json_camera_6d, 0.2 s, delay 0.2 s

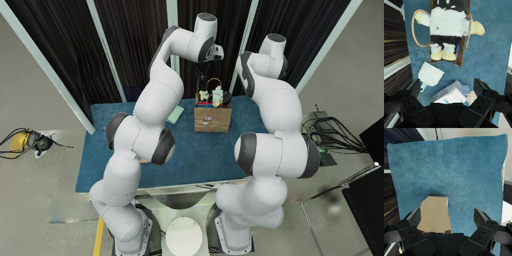R 309 -166 1119, -2 52 85, 2 85 -52, 85. L 35 -229 1090, -6 52 85, 7 85 -52, 85. Camera 1220, 2 -52 -85
{"right": {"position": [0.309, -0.166, 1.119], "rotation": [1.000, -0.005, 0.026, 0.018, 0.851, -0.524], "gripper": 0.085}, "left": {"position": [0.035, -0.229, 1.090], "rotation": [0.996, -0.027, 0.087, 0.068, 0.851, -0.520], "gripper": 0.085}}

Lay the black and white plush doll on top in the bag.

{"right": {"position": [0.309, -0.166, 1.119], "rotation": [1.000, -0.005, 0.026, 0.018, 0.851, -0.524], "gripper": 0.085}, "left": {"position": [0.035, -0.227, 1.091], "rotation": [0.996, -0.031, 0.089, 0.073, 0.850, -0.522], "gripper": 0.085}}
